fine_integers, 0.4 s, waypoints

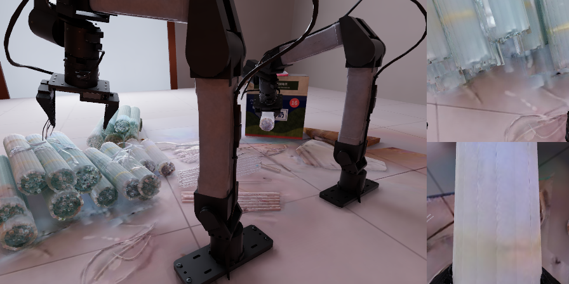R 358 -236 145, 35 -43 -83, -73 -69 4, 44. L 271 408 241, 27 15 -95, -17 -96 -20, 93. Camera -311 456 383, 78 -52 -34, -55 -83 0
35756,-23563,14535,25573,-10840,7437,4446,27087,40783,24144,-29247,2945,-3839,9322

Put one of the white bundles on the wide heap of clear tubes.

22722,-35695,14930,22135,-15194,6865,0,27105,40790,24143,-29250,2948,-3825,9400
